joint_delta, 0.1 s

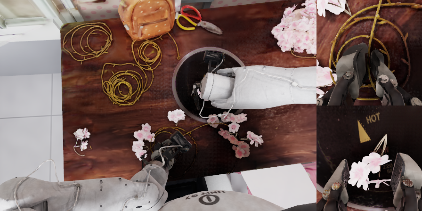R joints 9 -68 -46 -90 90 45 -18, 431 -156 26, 28 -10 -95, -35 -93 -1, 63. L joints 42 -53 18 -117 60 44 -37, 236 22 25, 49 -40 -77, -79 -57 -20, 4. Camera 227 73 930, 18 -3 -98, -16 -99 0

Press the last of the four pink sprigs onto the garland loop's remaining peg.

R508477471515517483503499 L500500500500500500500496
